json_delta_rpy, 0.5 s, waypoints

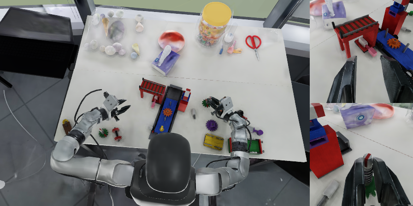R 379 -201 100, 74 62 -26, 64 -76 0, 10. L 295 177 159, 63 -68 -38, -74 -67 0, 28. Camera -41 37 993, 39 2 -92, 9 -100 2

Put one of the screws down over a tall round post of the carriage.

{"right": {"position": {"x": 58.2, "y": 97.4, "z": 127.3}, "rotation": {"roll": 0.4, "pitch": -0.3, "yaw": -14.3}, "grip": 0.00}, "left": {"position": {"x": 0.1, "y": 0.0, "z": -0.1}, "rotation": {"roll": 0.0, "pitch": 0.1, "yaw": 0.0}, "grip": 0.33}}
